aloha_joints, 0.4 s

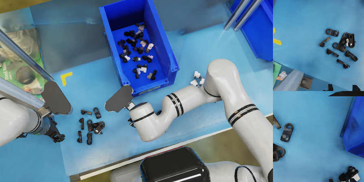R joints 81 109 -134 -93 -121 -97 252, 279 0 42, 22 -2 -98, 41 -90 11, 36. L joints -48 -52 114 102 85 97 -157, 289 277 149, 0 0 -100, -95 -32 0, 44. Camera 134 53 908, 26 -8 -96, -30 -95 0
[-0.844, -0.903, 1.994, 1.781, 1.476, 1.690, -2.741, 0.70, 1.409, 1.894, -2.346, -1.627, -2.120, -1.685, 4.398, 0.58]

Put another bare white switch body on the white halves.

[-0.844, -0.903, 1.994, 1.781, 1.476, 1.690, -2.741, 0.72, 1.398, 1.906, -2.365, -1.601, -2.133, -1.662, 4.377, 0.00]
